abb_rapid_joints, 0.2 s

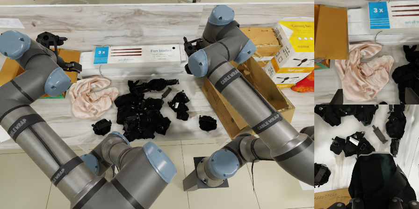R joints -60 -74 -102 -86 86 -73, 429 -221 352, 16 2 -99, 96 22 16, 27. L joints -44 -54 -111 -85 70 43, 376 366 402, 46 -1 -89, -1 -100 1, 88. Camera -150 11 1007, 50 -3 -87, -4 -100 2
T_ROB_R: MoveAbsJ [-59.7,-73.5,-101.9,-86.0,86.3,-73.0], vmax, fine, tool0;
T_ROB_R: g_MoveTo 27.3;
T_ROB_L: MoveAbsJ [-44.1,-54.0,-111.4,-85.2,70.4,42.7], vmax, fine, tool0;
T_ROB_L: g_MoveTo 87.6;

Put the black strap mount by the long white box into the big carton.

T_ROB_R: MoveAbsJ [-61.1,-73.9,-101.9,-85.8,86.5,-74.3], vmax, fine, tool0;
T_ROB_R: g_MoveTo 0.0;
